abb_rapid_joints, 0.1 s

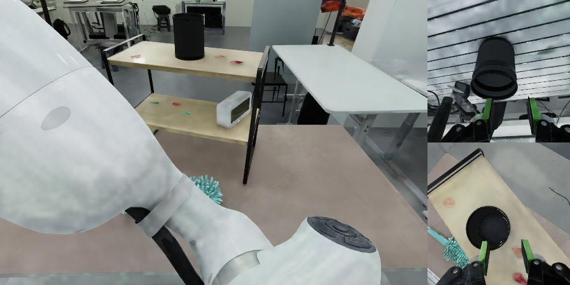R joints 32 7 1 -72 3 110 -2, 569 -9 622, 39 31 -87, 62 -79 0, 47. L joints -48 20 -43 -125 -16 134 -66, -78 -130 141, -42 7 -91, -17 -99 0, 47. Camera -74 -9 674, 80 -3 -60, -3 -100 2
T_ROB_R: MoveAbsJ [32.4,7.4,1.1,-72.1,3.0,109.9,-2.4], vmax, fine, tool0;
T_ROB_R: g_MoveTo 47.1;
T_ROB_L: MoveAbsJ [-47.6,19.6,-43.1,-124.7,-15.8,133.6,-65.7], vmax, fine, tool0;
T_ROB_L: g_MoveTo 47.3;

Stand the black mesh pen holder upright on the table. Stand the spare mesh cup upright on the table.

T_ROB_R: MoveAbsJ [32.2,7.9,1.1,-72.7,3.2,111.0,-2.7], vmax, fine, tool0;
T_ROB_R: g_MoveTo 47.7;
T_ROB_L: MoveAbsJ [-48.6,21.1,-42.5,-124.4,-15.0,134.9,-66.2], vmax, fine, tool0;
T_ROB_L: g_MoveTo 47.9;
